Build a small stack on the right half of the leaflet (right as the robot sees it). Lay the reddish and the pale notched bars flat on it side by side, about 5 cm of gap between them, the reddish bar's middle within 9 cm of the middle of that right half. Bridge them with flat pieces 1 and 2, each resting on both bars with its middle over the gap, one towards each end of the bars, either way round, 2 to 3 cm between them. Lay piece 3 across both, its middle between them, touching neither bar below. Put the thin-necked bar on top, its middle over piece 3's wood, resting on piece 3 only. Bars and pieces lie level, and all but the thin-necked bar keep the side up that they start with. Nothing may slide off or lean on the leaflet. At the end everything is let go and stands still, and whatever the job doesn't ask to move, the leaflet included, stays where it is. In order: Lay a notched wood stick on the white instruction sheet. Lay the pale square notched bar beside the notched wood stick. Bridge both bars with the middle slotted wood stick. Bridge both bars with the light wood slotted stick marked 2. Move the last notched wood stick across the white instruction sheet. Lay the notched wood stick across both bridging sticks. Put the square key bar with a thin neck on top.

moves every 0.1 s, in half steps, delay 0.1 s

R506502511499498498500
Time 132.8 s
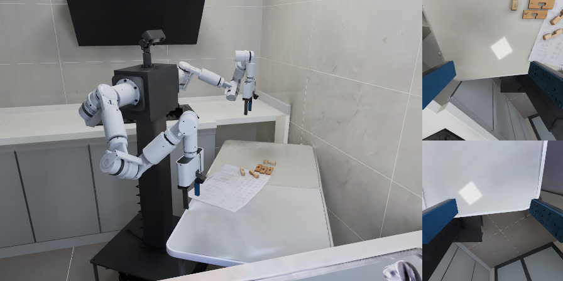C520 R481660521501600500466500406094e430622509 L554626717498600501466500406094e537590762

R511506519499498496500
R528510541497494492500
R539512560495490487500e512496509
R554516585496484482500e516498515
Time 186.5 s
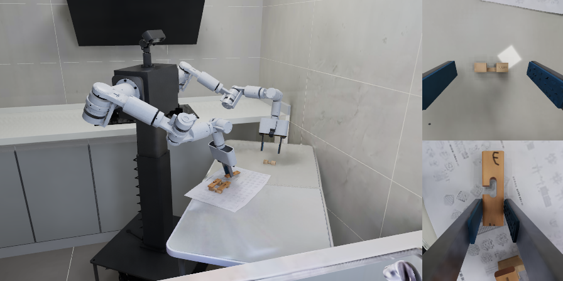C520 R523687637527594521560500420026e463609563 L585675683487594469407500537091e536599741

R486476478500530500490
R479480465500542500490
R473486454500554500490
R467484450498564501490e489522493
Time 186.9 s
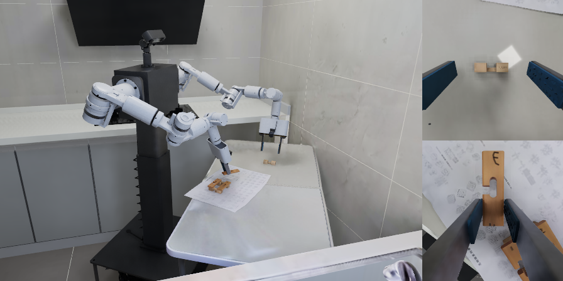C520 R519683630532594512533501406027e462610561 L585675683487594469407500537091e536599741

R464482447498570501490e489524504
R463484445500570500490
R463484445500568500490
R467484450498560501490
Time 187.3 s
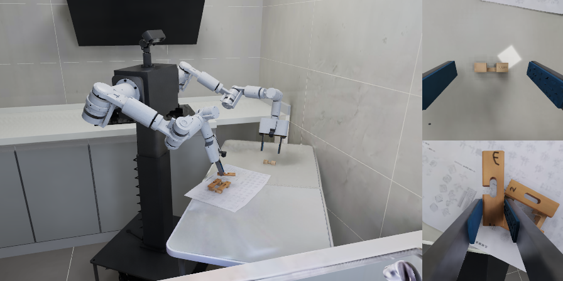C520 R511679616533594491474500404027e461613561 L585675683487594469407500537091e536599741

R473486461498552501490
R479494471500538500490
R484502478500526500490
R491510488500514500490
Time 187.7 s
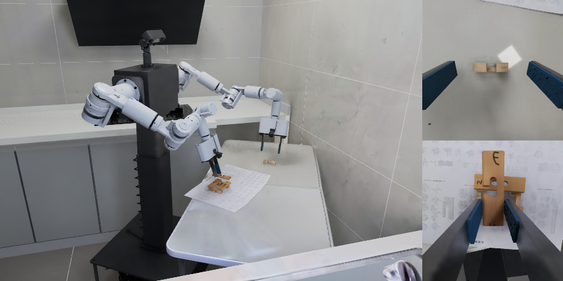C520 R507677611529594483450500413027e460614562 L585675683487594469407500537091e536599741

R497514497
R499514498
R500510500
R500506500
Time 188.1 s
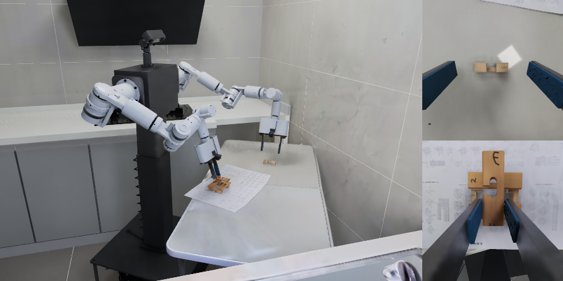C520 R506680611529594483449500414027e459616562 L585675683487594469407500537091e536599741

hold
hold
hold
R497504499
R497510499
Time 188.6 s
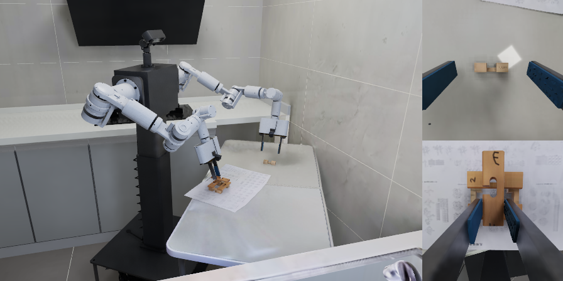C520 R506681610529594483449500414027e459616562 L585675683487594469407500537091e536599741

R499518498500502500490
R499520498
R497518499
R500514500
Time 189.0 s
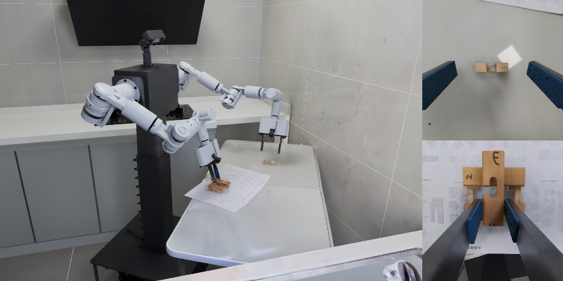C520 R506684610529594482448500414027e458618562 L585675683487594469407500537091e536599741

R500506500
hold
hold
hold
R500500500500500500515
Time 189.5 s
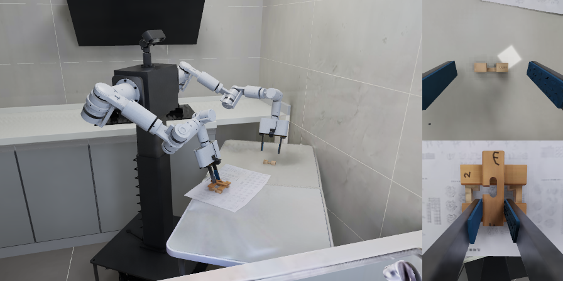C520 R506685610529594482448500414029e458618562 L585675683487594469407500537091e536599741

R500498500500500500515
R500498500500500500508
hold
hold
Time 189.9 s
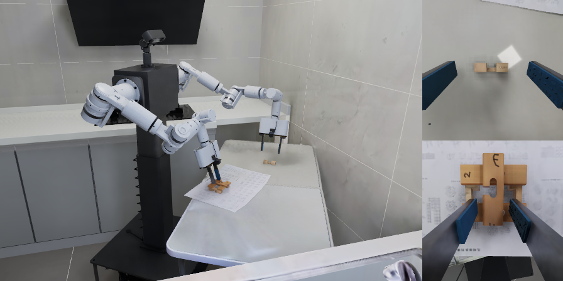C520 R506685610529594482448500414041e458618562 L585675683487594469407500537091e535600741

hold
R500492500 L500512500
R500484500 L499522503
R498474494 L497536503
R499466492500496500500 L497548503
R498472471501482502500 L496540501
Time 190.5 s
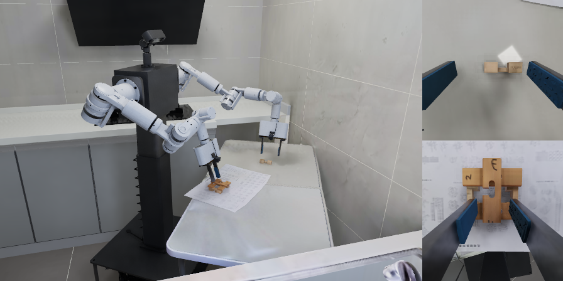C520 R505679609529594484452500413041e458616556 L584683684487594468407500537091e535602740

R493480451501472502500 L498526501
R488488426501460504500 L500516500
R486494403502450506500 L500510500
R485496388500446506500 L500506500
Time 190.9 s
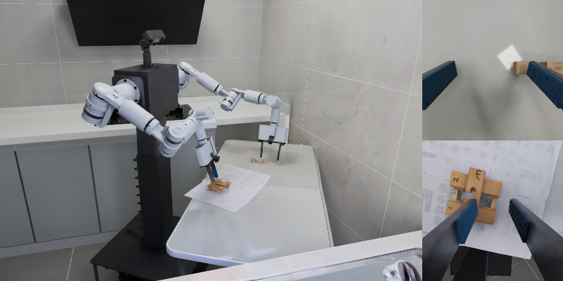C520 R502677592529595495484499401041e454612535 L584686684487594468407500537091e534603739

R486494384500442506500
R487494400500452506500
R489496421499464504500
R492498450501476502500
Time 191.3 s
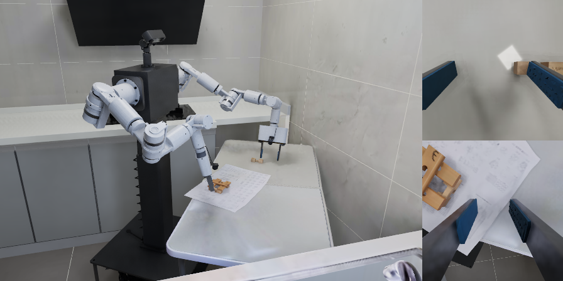C520 R500676573526597504518499402041e445607514 L584687684487594468407500537091e534603739

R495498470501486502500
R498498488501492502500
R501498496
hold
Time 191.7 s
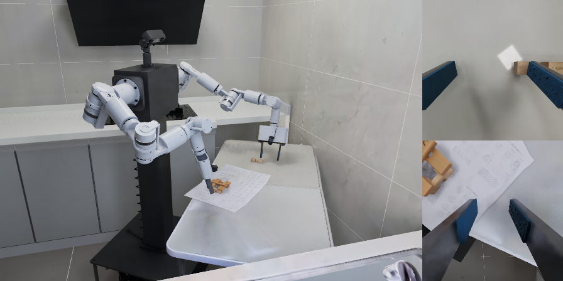C520 R499676570525597506523500403041e442605510 L584687684487594468407500537091e534604740

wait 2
L489496504
L477494508498502501500
L454488519494502502500
L431484527492502503500
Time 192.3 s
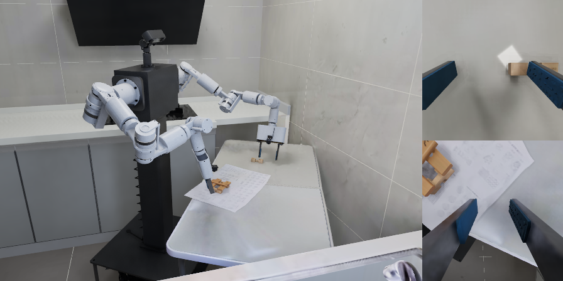C520 R499676570525597506523500403041e442605510 L579684684487593466407500537091e532609747

L434492530494502502500
L445498524495500504500
L469508513
L490518508
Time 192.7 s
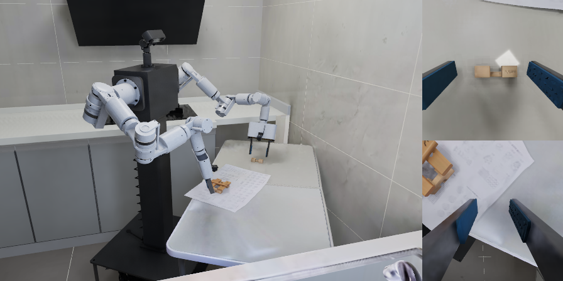C520 R499676570525597506523500403041e442605510 L567684690484592463408499538091e527618759

L496514501
L500510500
L500506500
hold
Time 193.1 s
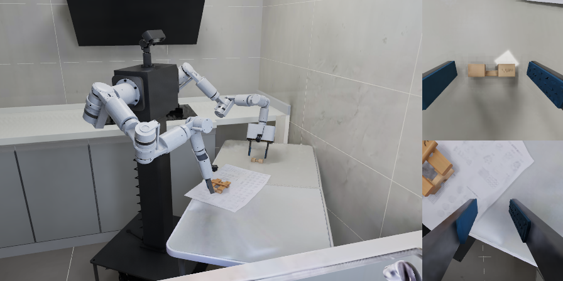C520 R499676570525597506523500403041e442605510 L567686690484591463408500538091e526619760

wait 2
L500506500
L500512500
L500520500
L502524499
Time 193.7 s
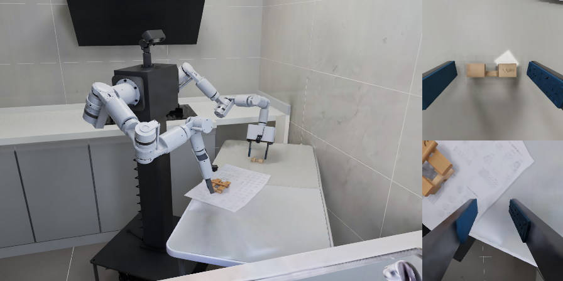C520 R499676570525597506523500403041e442605510 L567688690484591463407500538091e526620760

L500520500
L500516500
L500508500500502500467
L500500500500502500466
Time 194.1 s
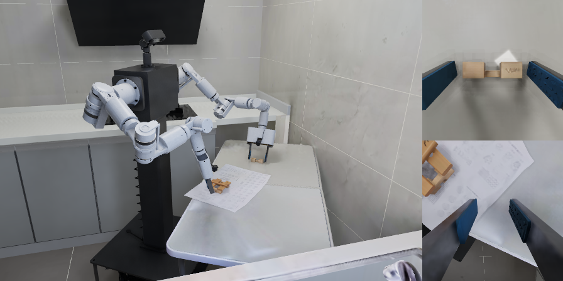C520 R499676570525597506523500403041e442605510 L567692690484591463408500538081e525621759

L500500500500500500477
L500500500500500500489
L500500500500500500489
L500500500500500500489
L500490500
L500480500
